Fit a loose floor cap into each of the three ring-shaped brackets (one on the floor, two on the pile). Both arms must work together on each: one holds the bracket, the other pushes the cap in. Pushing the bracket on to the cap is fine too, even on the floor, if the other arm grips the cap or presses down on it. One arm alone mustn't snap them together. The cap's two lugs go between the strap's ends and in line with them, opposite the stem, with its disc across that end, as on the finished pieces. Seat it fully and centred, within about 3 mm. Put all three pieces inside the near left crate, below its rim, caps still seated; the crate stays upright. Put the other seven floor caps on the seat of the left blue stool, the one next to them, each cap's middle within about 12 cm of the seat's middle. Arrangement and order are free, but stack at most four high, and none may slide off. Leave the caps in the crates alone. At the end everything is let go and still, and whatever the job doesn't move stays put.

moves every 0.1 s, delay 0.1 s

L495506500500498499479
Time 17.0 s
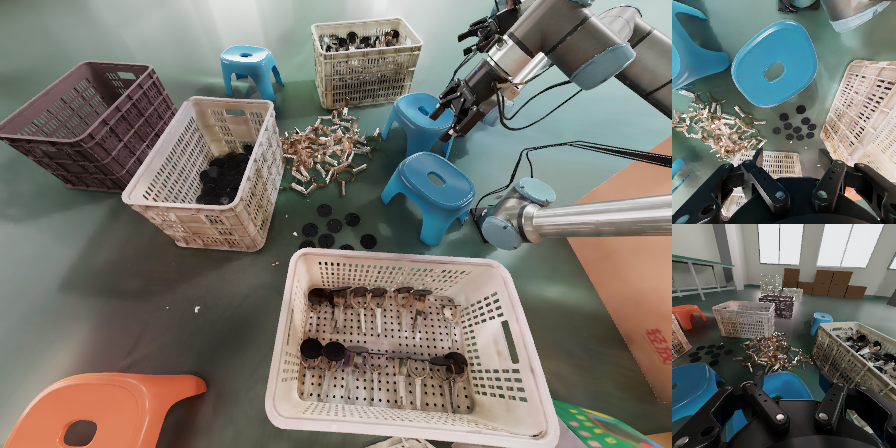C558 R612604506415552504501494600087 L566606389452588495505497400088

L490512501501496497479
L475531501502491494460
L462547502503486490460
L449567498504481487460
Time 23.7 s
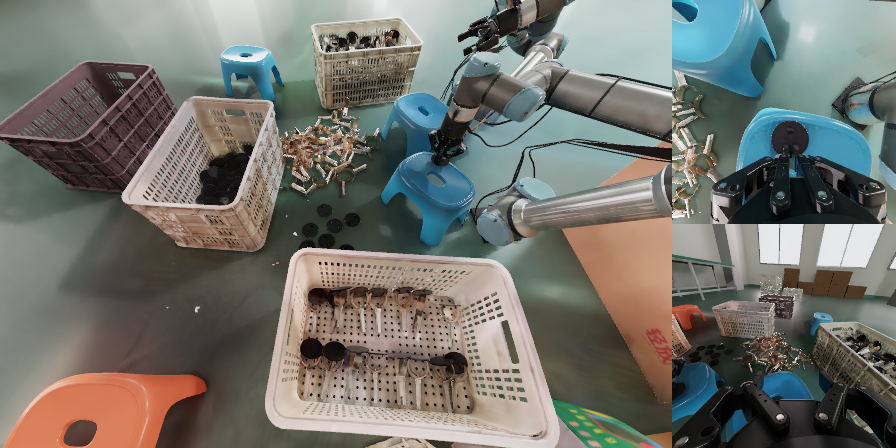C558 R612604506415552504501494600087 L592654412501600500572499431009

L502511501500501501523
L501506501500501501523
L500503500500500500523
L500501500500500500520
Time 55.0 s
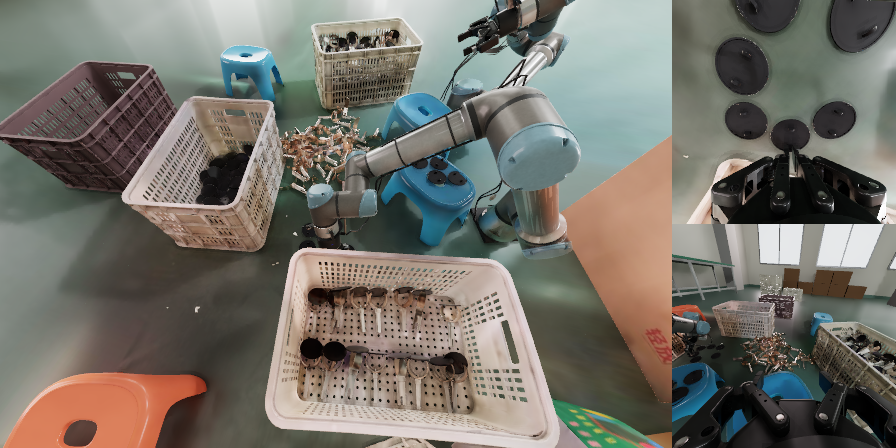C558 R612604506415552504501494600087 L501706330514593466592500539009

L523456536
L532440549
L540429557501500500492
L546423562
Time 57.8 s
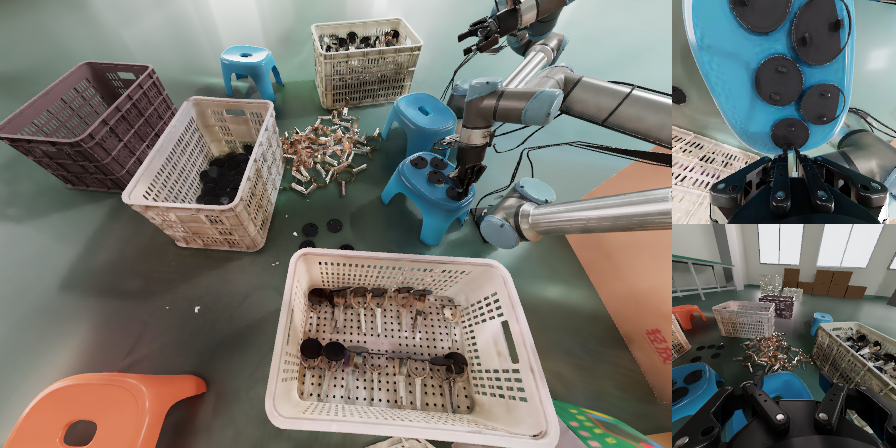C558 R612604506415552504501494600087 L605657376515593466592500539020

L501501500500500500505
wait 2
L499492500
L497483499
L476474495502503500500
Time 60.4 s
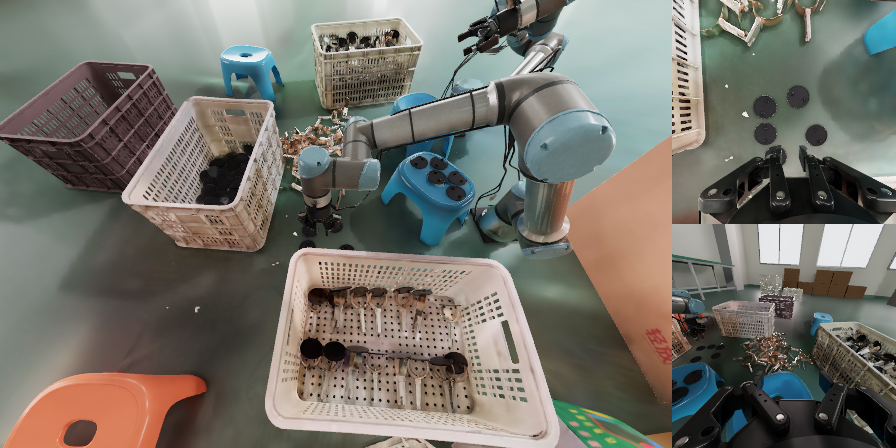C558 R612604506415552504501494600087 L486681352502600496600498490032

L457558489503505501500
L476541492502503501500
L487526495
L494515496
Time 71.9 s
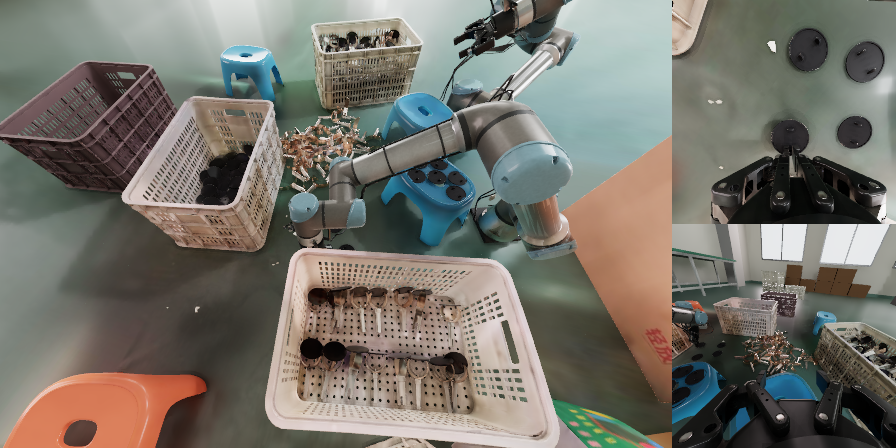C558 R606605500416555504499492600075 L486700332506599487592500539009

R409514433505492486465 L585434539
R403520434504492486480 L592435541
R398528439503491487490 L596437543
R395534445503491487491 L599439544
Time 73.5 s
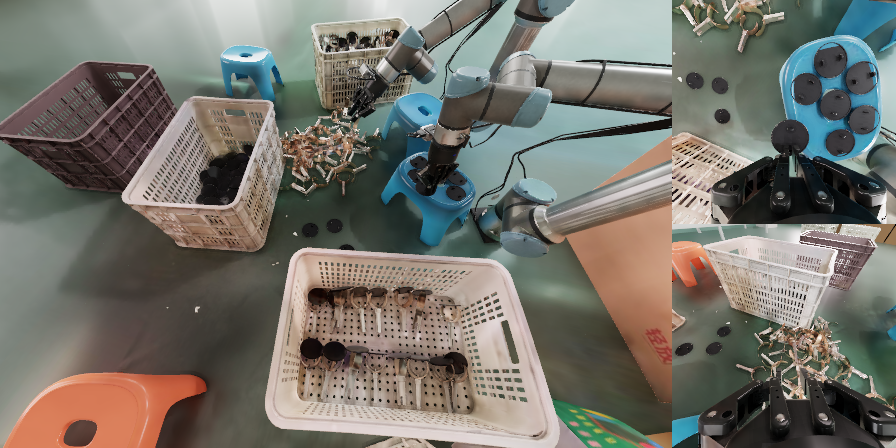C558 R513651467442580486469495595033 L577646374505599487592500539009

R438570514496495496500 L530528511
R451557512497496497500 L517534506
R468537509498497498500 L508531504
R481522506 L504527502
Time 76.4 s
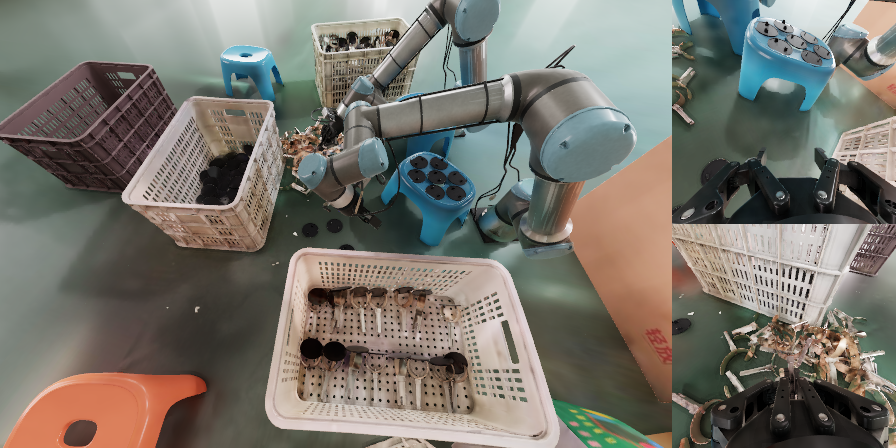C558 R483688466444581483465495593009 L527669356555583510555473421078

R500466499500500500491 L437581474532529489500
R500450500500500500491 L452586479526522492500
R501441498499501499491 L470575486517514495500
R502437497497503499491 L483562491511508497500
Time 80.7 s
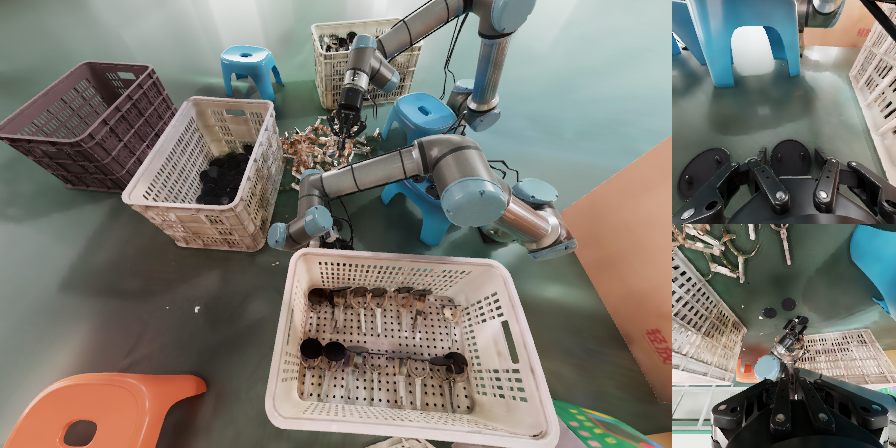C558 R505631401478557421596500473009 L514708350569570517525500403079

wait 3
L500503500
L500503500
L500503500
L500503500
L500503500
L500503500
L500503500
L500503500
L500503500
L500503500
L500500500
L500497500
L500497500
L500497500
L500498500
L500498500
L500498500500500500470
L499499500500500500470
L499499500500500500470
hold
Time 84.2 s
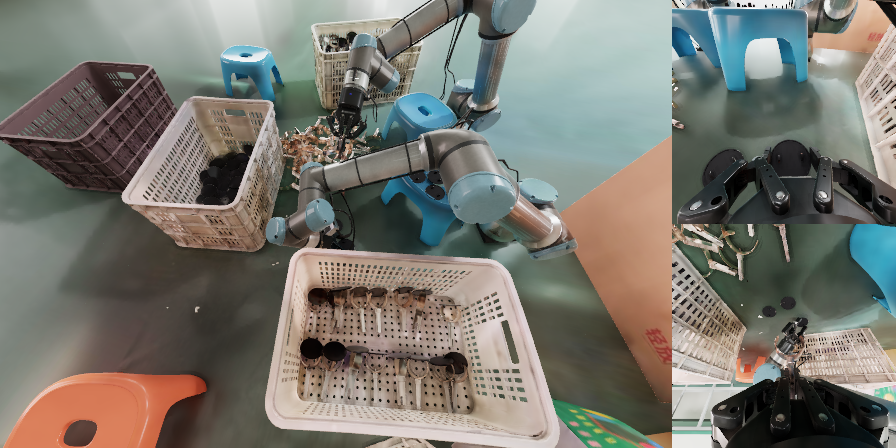C558 R505630399478558421596500473009 L512700354565573523534499406065

R500489473 L482421562498450506490
R500493474501501499491 L482420563501449503490
R499497475 L483422562503450501490
R498502478 L486431555504457499490
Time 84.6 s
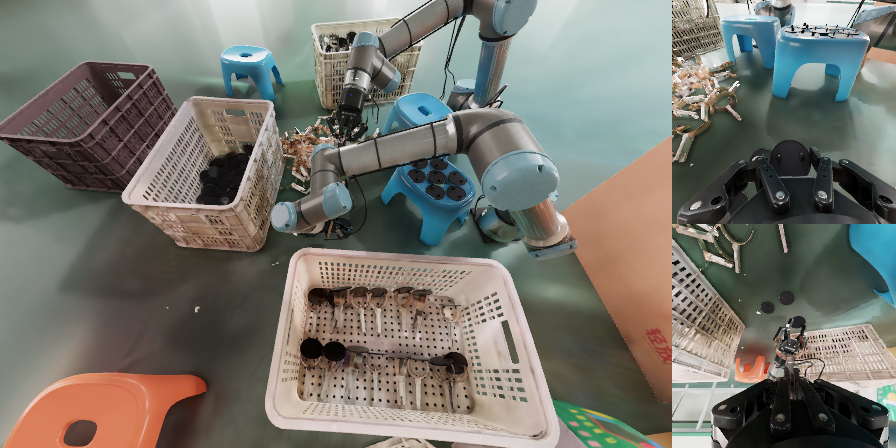C558 R505627393478559422596500472009 L508682368547577544568500427065

R497505479 L488439547505464497490
R497508481 L491448540506470497490
R497510483 L493453536506475496490
R497509486 L495460530505481497490
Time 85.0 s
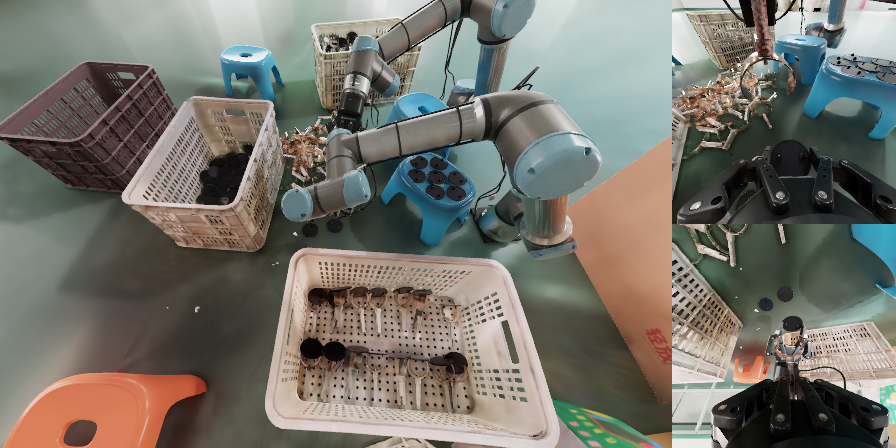C558 R504628388478559423596499472009 L505667379532574559588501453065

R497508489 L497466526504485497490
R498505493 L499476518503491498490
R499503495 L500484512502494499490
R499502497 L500490507501497500490
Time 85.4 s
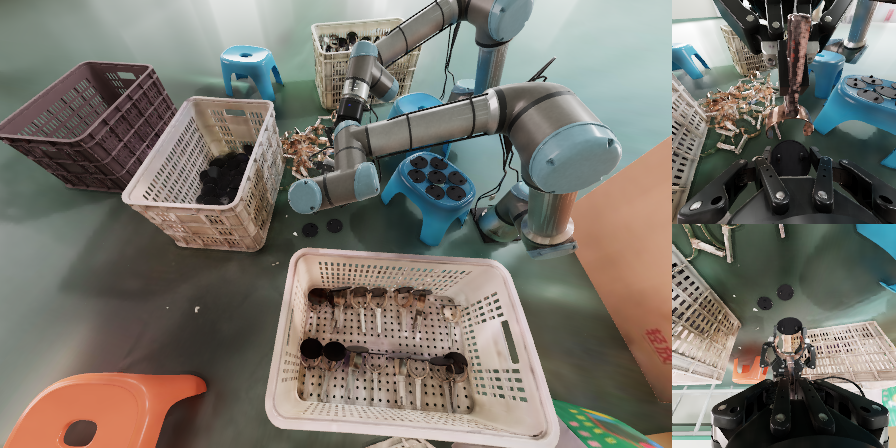C558 R504630386478559423596499472009 L504660385525571566594500465065

R500501498 L500494505
L500496503
L501497502
L501498502
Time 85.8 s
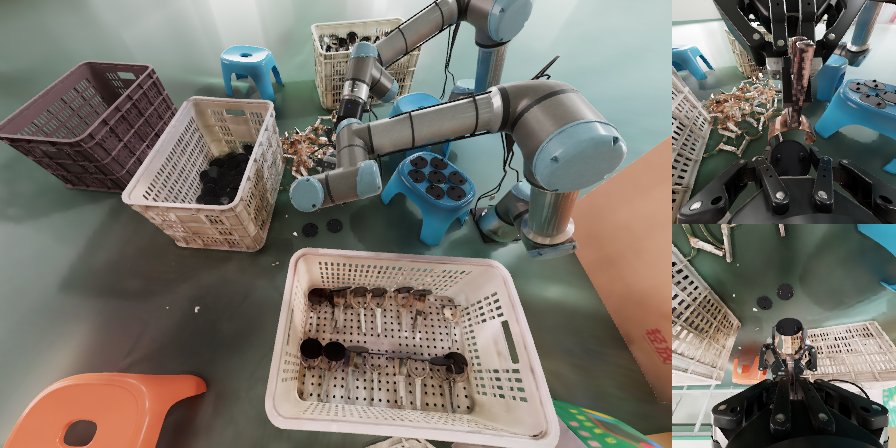C558 R503631385478559423596499472009 L504658387524571567594500467065

L501498501
hold
hold
hold
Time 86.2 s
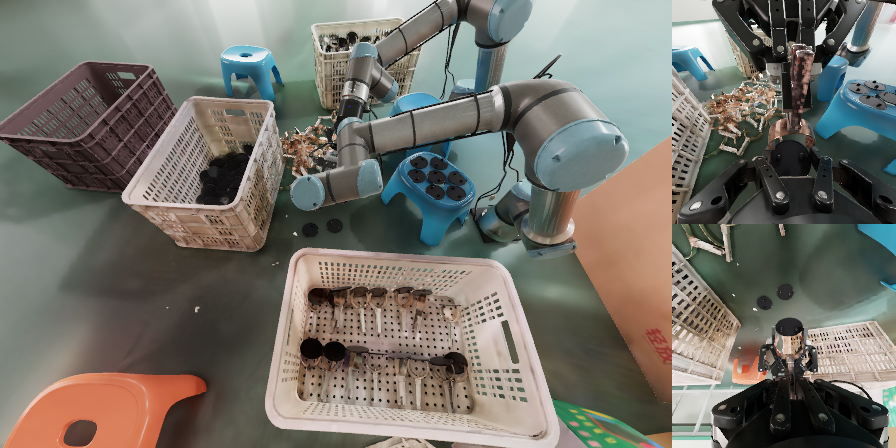C558 R503631385478559423596499472009 L504657387523571567594500467065

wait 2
R500504498
R499507496
R499511493
R499513491
R500511493
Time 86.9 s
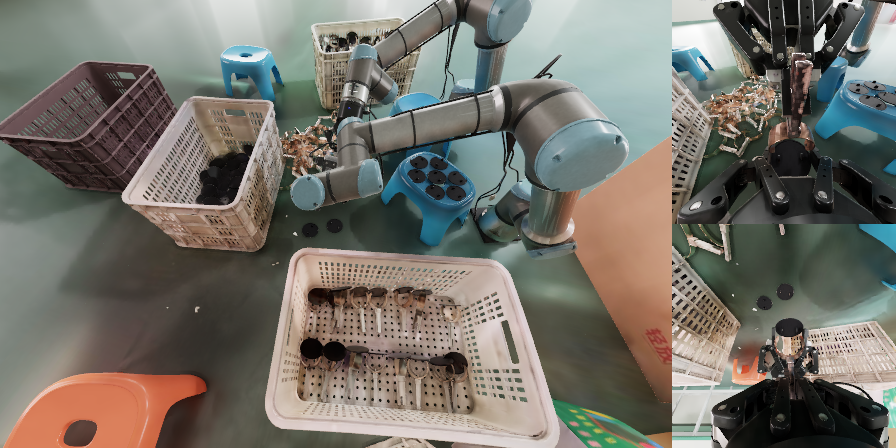C558 R503632384478559423596499472009 L504657387523571567594500467065

R500507495
R500504497
R500503498
hold
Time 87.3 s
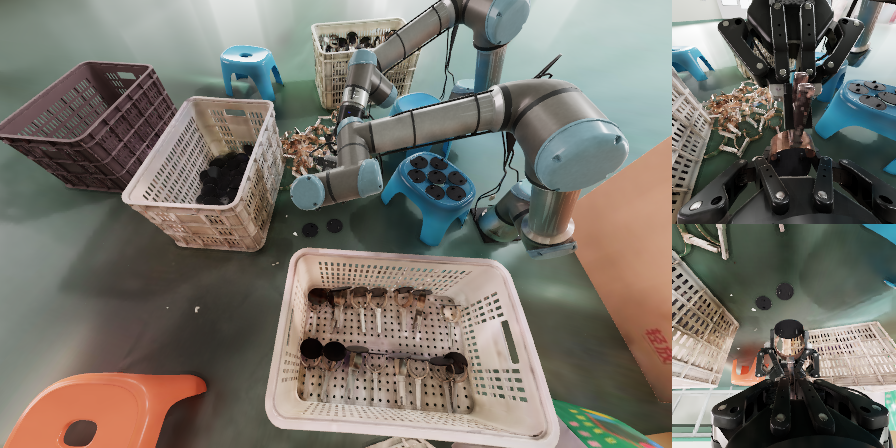C558 R503634383478559423596500472009 L504657387523571567594500467065

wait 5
R499502500
R499505500499499500491
R499507500
R499508500
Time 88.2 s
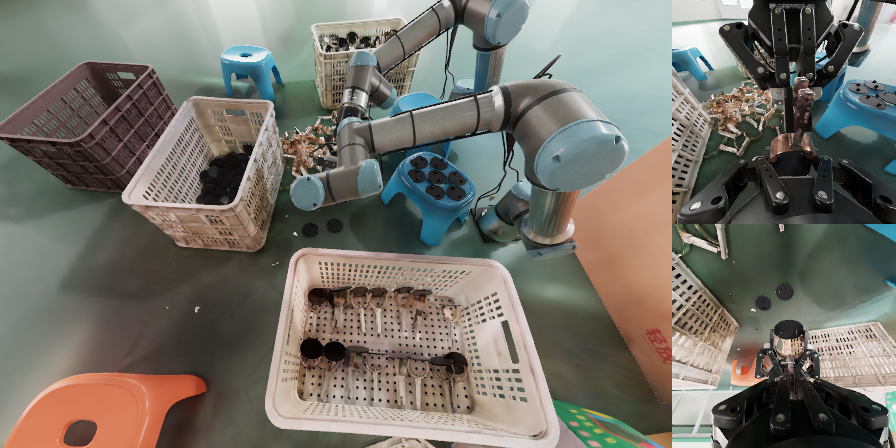C558 R503635382478559422596499472009 L504657387523571567594500467065

R499508501
R500509501
R500509502
R501508501
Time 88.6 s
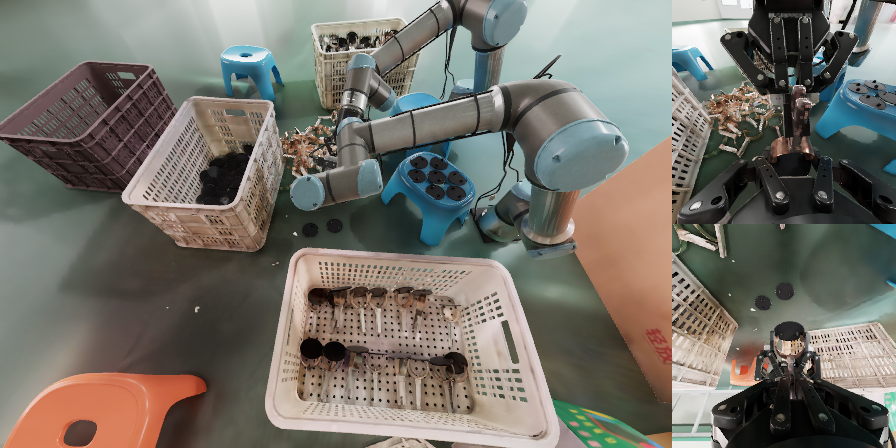C558 R503636382478558422596499473009 L504657387523571567594500467065

R501508501
R500508501
R500506501
R500504501
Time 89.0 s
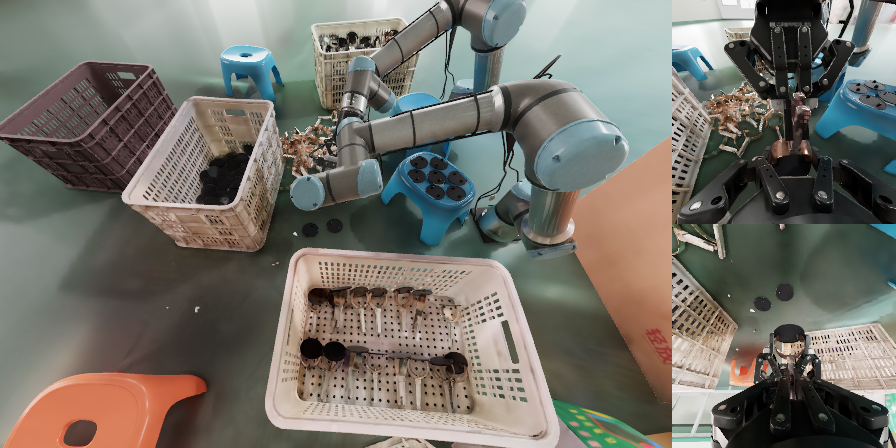C558 R503638382478558422596499473009 L504657387523571567594500467065

R500504501
R500504501
R500504501
R500504502
R500503502
R500503502
R500503502501500500524
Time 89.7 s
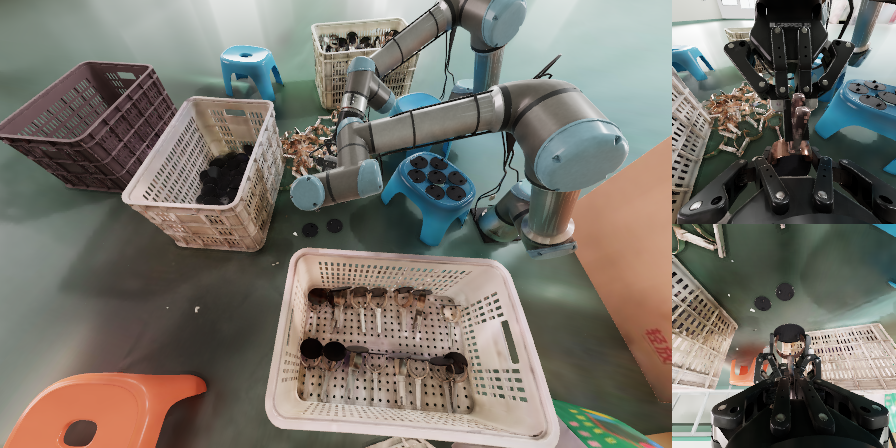C558 R503638382478558422596500473009 L504657387523571567594500467065

R501503502501500500524
R501503502501500500524
R501503502500500499524
R503496509500500500515
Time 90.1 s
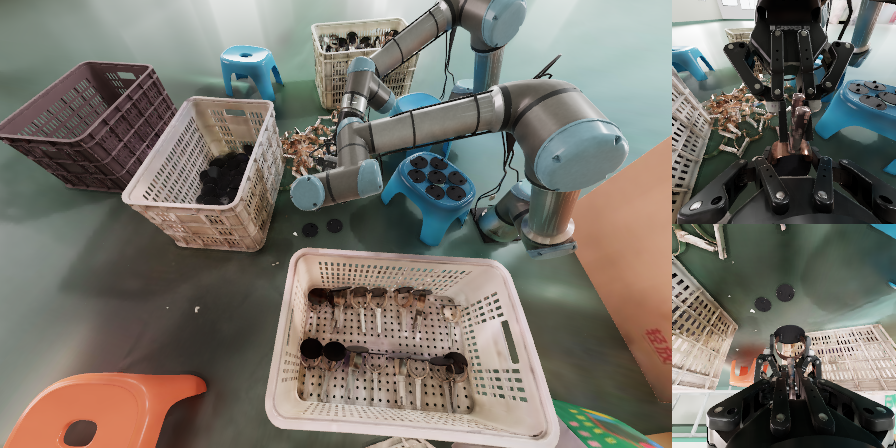C558 R503638383478559422596500473025 L504657387523571567594500467065

R505490515
R506480533502499502500 L497498491
R508472548503498505500 L495496483
R499485561512493515500 L497488462497494495490
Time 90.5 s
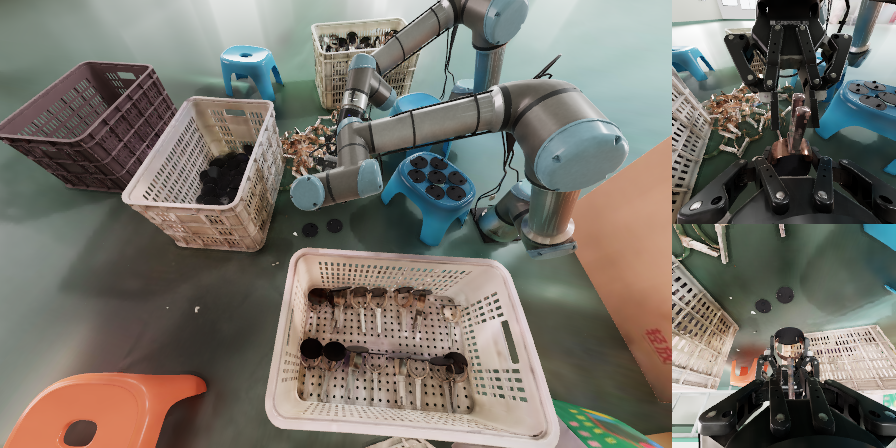C558 R504636386478559422596500473033 L504657387523571567594500467065

R490499570520488524500 L499482443494489489490
R478519581531480535496 L514470428488474478490
R468533590540474543500 L528460419482461467490
R462543597548467547492 L541452413478449459490
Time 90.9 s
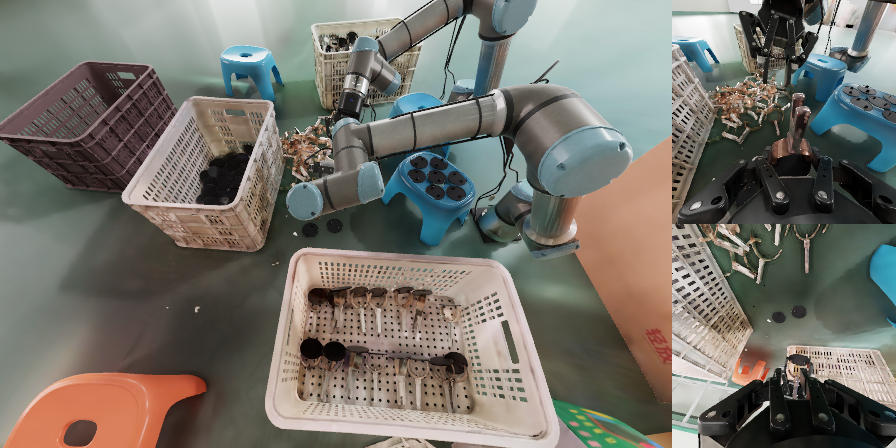C558 R502636402474565429596521483033 L504653375523572566597490476065

R458548601553463548492 L550445411475441454490
R456552604557460546492 L555442409473436452490
R456553605560458544492 L557441408473433451490
R456555604561457539495 L558440408473430452490
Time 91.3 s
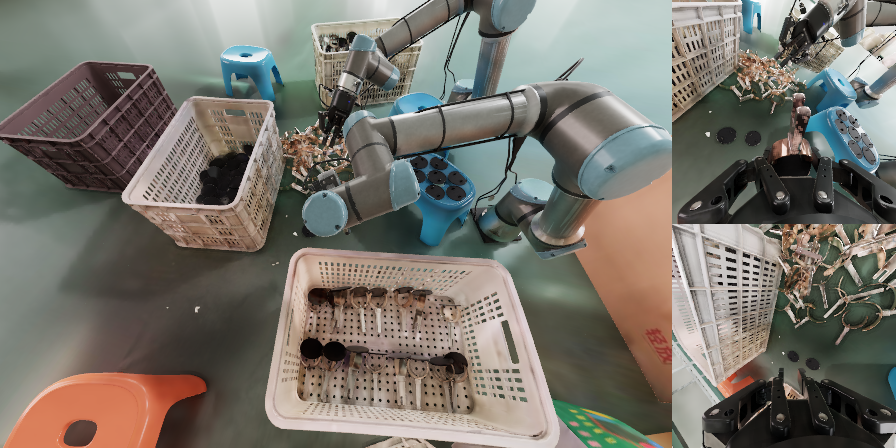C558 R492647426462578450579556526025 L515641354521576561586456525065

R456559603563457535500 L559440408473429453490
R457565599562458529500 L559440408474427454490
R459570596562460525500 L560439407474427455490
R465575583554466519500 L560442407475425456490
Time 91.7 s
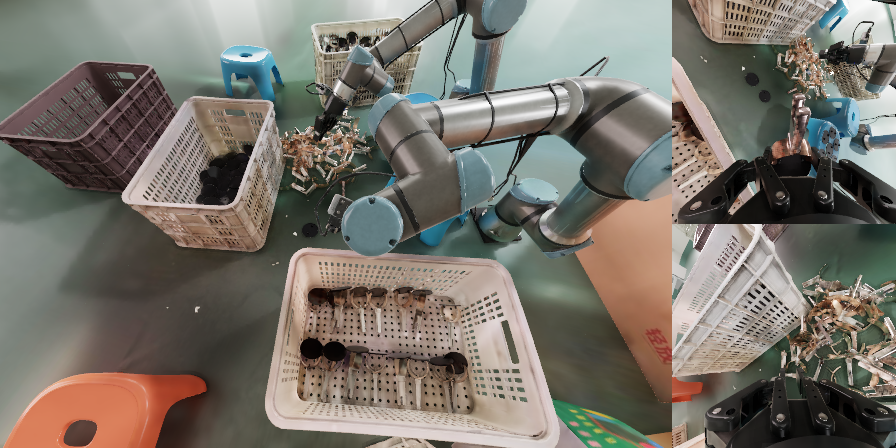C558 R481661450449582476542548577021 L529627332519581555533442574065

R471578570547471514500 L560444407475424458490
R480569550533480509500 L561457407476423459490
R487559533522487505500 L561469407476422461490
R493541519513493503500 L557500412478426464490
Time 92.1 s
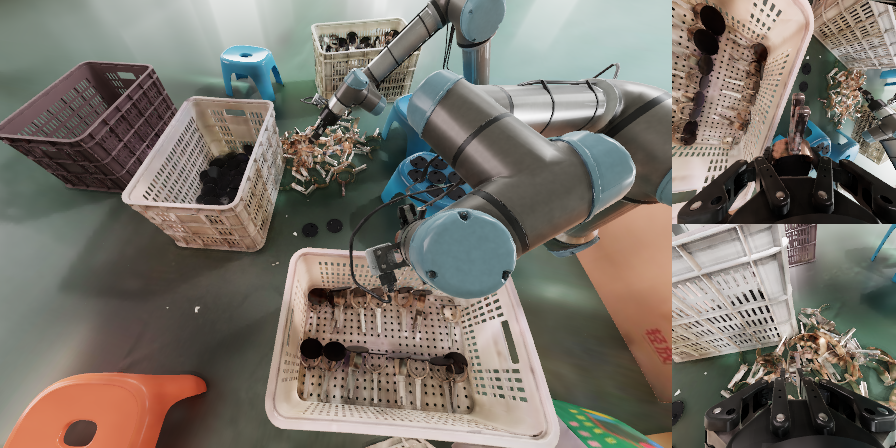C558 R473679467441580495515517598021 L543613309517586548462460584065

R497526510507497502500 L553527418480430467490
R499514505503499501500 L542560434484443475490
R499507503 L533585449488456481490
R500504501 L523602467492471488490
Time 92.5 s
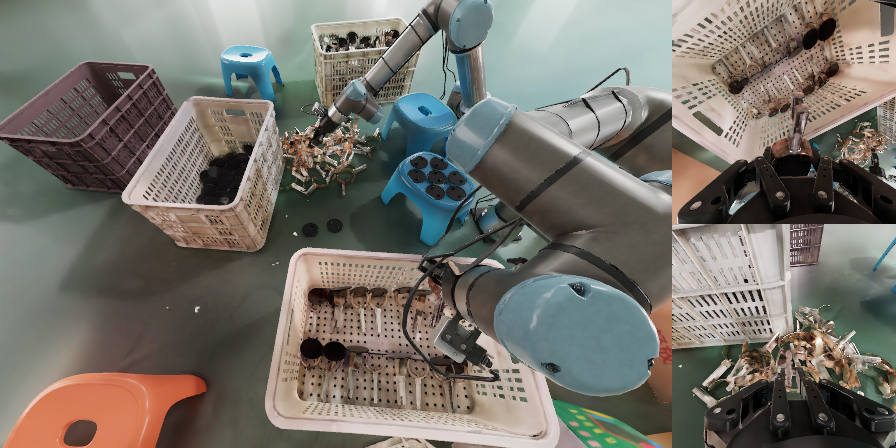C558 R472686471439579499510509599021 L555618290515589543414490551065

R500502501 L515613480495482493490
L510619489497490496490
L506622495498495498490
L504622498
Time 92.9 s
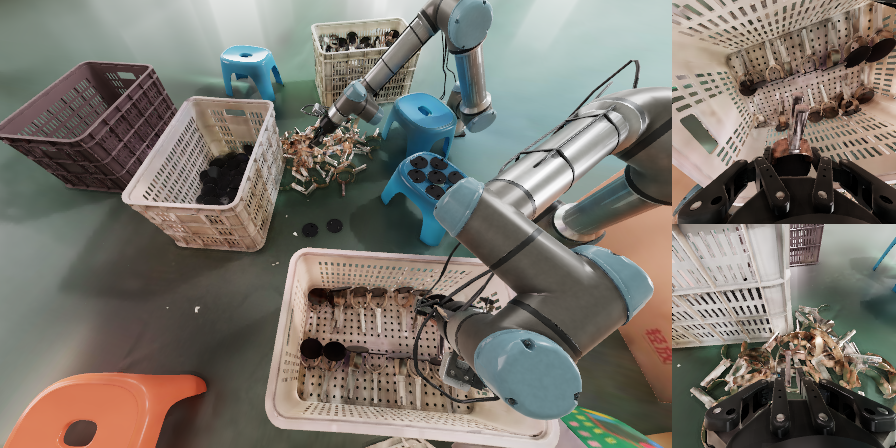C558 R472687471439579499510509599021 L559644283514590540406499534065

L503623499
L503609500
L503595500
L503574500
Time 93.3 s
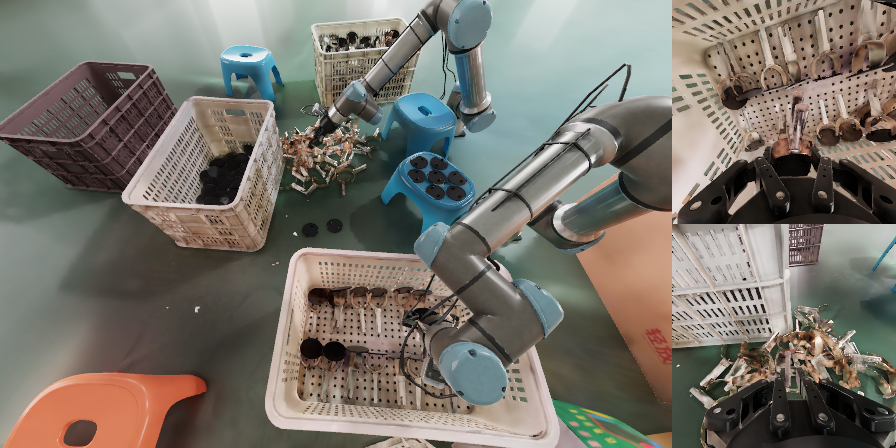C558 R472687471439579499510509599021 L560672283514591540405500533065

L502557500
L502542500
L501533500
L501523500500500500514
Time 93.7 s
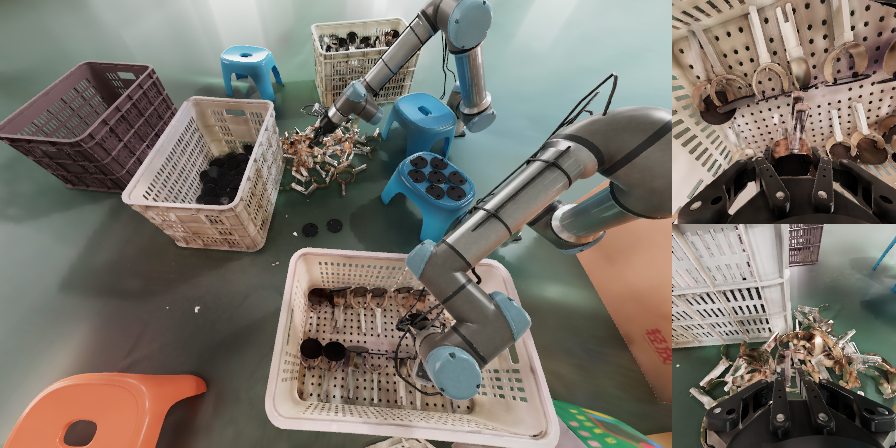C558 R472687471439579499510509599021 L560687283514591540405500533065

L501516500500500500514
L501510500500500500514
L501506500500500500514
L501504500500500500513
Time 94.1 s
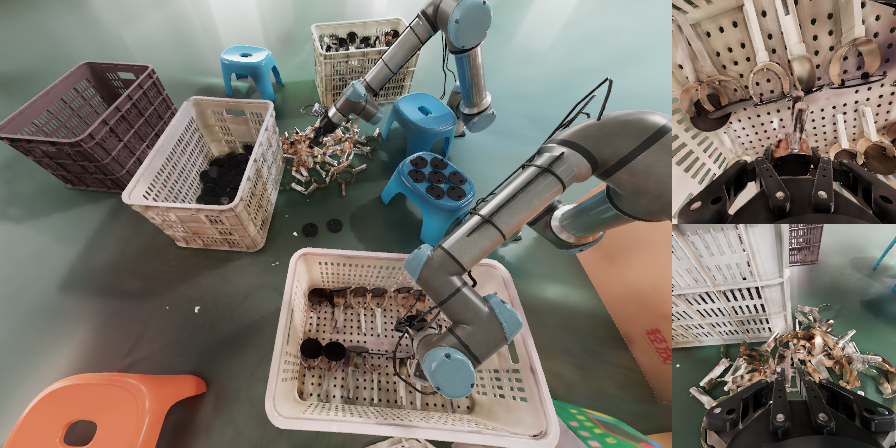C558 R472687471439579499510509599021 L560691283514591540405500533071

L501503500
L501502499
hold
hold
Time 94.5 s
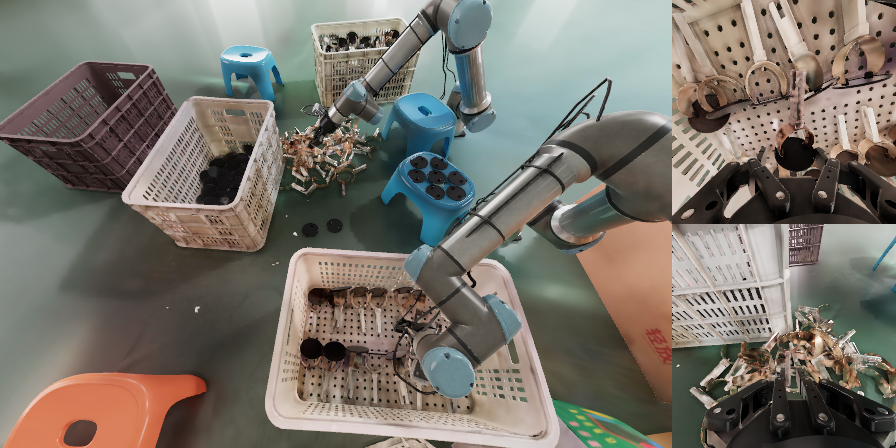C558 R472687471439579499510509599021 L560692283514591540405500533079

hold
hold
hold
hold
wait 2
